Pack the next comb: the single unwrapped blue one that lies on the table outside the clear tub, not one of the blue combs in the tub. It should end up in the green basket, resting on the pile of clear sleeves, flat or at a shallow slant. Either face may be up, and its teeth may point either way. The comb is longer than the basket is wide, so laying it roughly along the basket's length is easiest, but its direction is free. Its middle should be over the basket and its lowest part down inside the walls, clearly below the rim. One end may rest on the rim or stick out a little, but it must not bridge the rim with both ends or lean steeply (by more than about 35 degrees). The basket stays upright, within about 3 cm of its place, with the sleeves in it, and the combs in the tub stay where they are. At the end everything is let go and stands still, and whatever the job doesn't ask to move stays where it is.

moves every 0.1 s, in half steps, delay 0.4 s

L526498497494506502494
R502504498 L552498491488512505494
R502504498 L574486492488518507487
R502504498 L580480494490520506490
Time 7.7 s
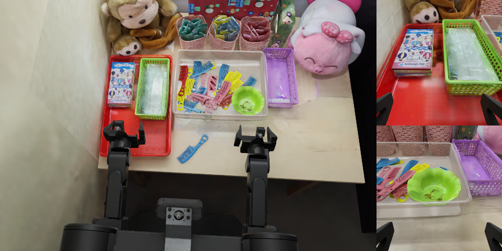C569 R565779355507534594600500493099e568778234 L447779361504536593600499496099e431779241

L580480494490518505495
L578486490488518505491
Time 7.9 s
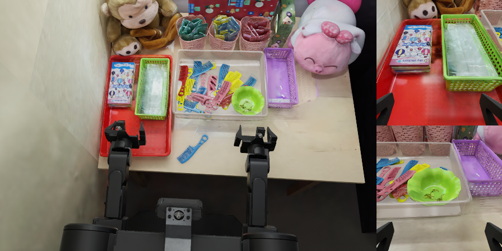C569 R565779355507534594600500493099e568778234 L451781359506542591600501492094e431779242

L582486492488520505491
L576488492490518505500
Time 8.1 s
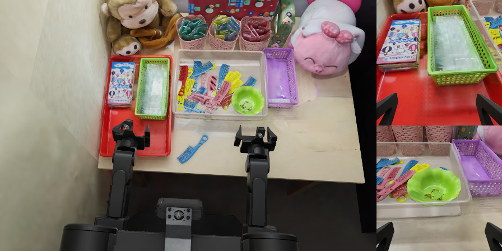C569 R565779355507534594600500493099e568778234 L458781359511547588599504485084e432779244

L576488494490518505491
L578494490486518505491
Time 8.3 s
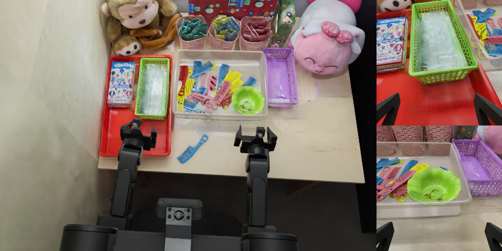C569 R565779355507534594600500493099e568778234 L465780357516552584598505479079e433779247

L572492494488516505500
L572500492486518505493e514498543
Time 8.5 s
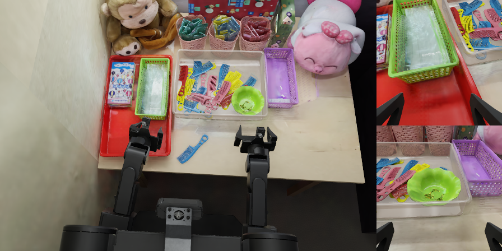C569 R565779355507534594600500493099e568778234 L472780357520557580596506472075e435779250

L576508490484520507492e512496547
L566512493486518507500
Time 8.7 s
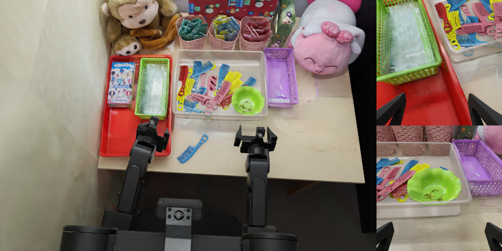C569 R565779355507534594600500493099e568778234 L479780355523562575594507465065e437779253

L562518493484518507493
L575524488478522505494
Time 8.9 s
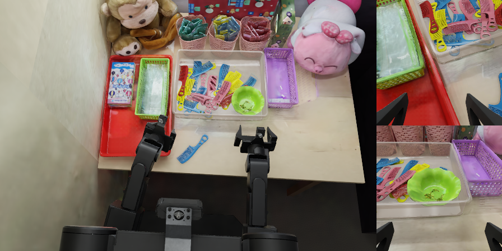C569 R565779355507534594600500493099e568778234 L484779354525564572592507461064e438779256

L566518493484518503500
L560522495486516505495e508490546
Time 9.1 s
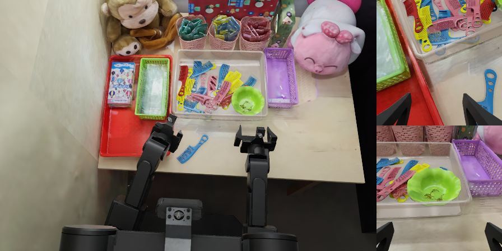C569 R565779355507534594600500493099e568778234 L492780354528569566588508454058e440779261

L556532489482518507495e502488546
L550530493484518509500
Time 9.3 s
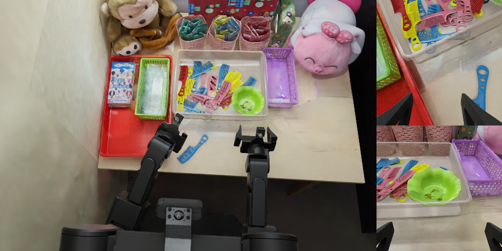C569 R565779355507534594600500493099e568778234 L498782352531575558584507446051e442778264

L522524499488508507500
L518526497490508505500
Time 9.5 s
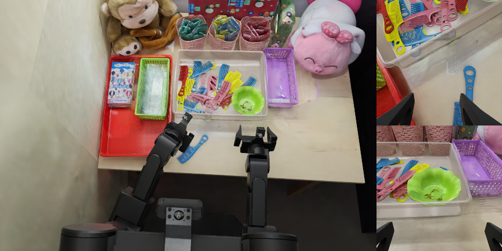C569 R565779355507534594600500493099e568778234 L504782351534577553581504442050e444777269

L526524493490510503500e491490528
L526524495490508503500e490488531
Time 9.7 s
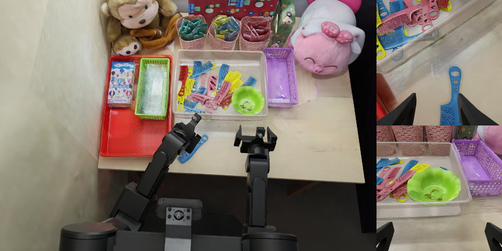C569 R565779355507534594600500493099e568778234 L509785351535581547577504436047e444776272

L514520499494508506500
L500526500492504506500
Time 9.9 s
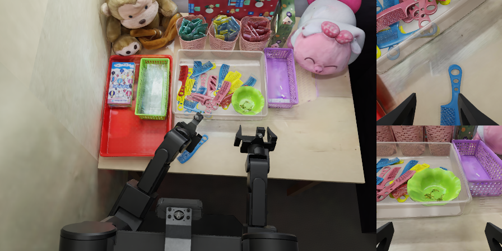C569 R565779355507534594600500493099e568778234 L509786351534582545576504435047e444776274

L500526498492504504500
L504522498494504504500e485490521
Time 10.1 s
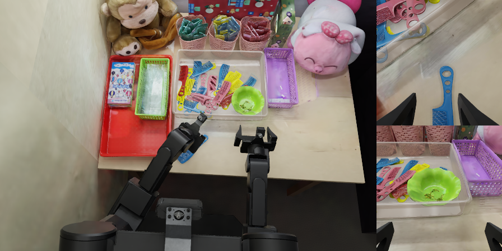C569 R565779355507534594600500493099e568778234 L515787350537583541572502431047e444775277

L506520498494504504500e483488525
L498520502496504506500
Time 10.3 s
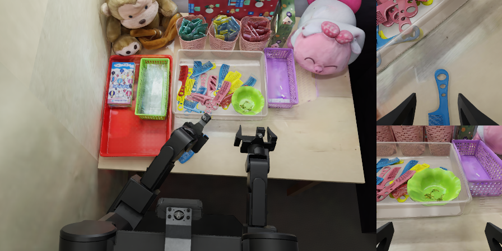C569 R565779355507534594600500493099e568778234 L515789350536585539572501430047e444774279

L494516502
L494514498
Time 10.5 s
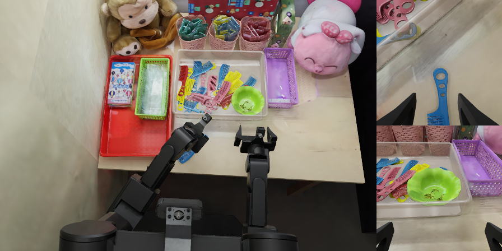C569 R565779355507534594600500493099e568778234 L517790349537586536571499429047e444774280

L496510498
L496510498
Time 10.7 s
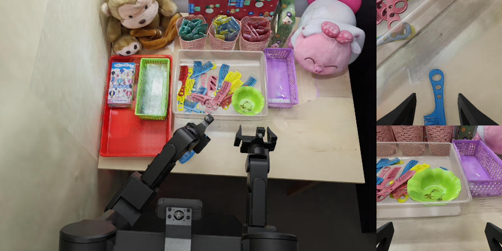C569 R565779355507534594600500493099e568778234 L517790349536586535570500428047e443773282

L494510498
L494508500
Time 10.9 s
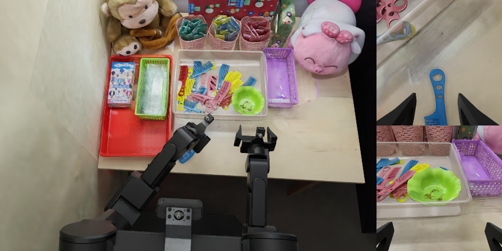C569 R565779355507534594600500493099e568778234 L517791349536587535569500428047e443773282

L496506500
hold
hold
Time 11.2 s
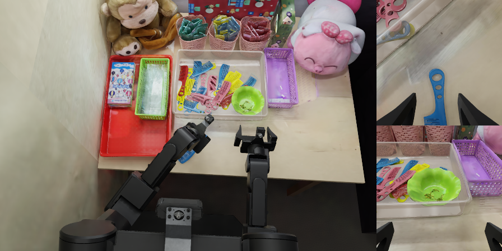C569 R565779355507534594600500493099e568778234 L517792349536587534569500428047e443773282

hold
hold
